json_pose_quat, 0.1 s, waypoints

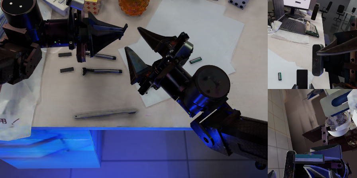R 340 -32 234, 75 66 9, -26 42 -87, 52. L 366 5 229, 10 -99 -2, -96 -10 24, 10. Camera -1 -1 697, 44 -5 -89, -1 -100 5
{"right": {"position": [0.340, -0.032, 0.234], "rotation": [0.728, -0.526, 0.422, -0.124], "gripper": 0.052}, "left": {"position": [0.366, 0.005, 0.229], "rotation": [0.529, 0.585, -0.410, 0.457], "gripper": 0.010}}

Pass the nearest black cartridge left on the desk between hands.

{"right": {"position": [0.347, -0.023, 0.231], "gripper": 0.054}, "left": {"position": [0.366, 0.005, 0.230], "rotation": [0.530, 0.585, -0.408, 0.458], "gripper": 0.000}}
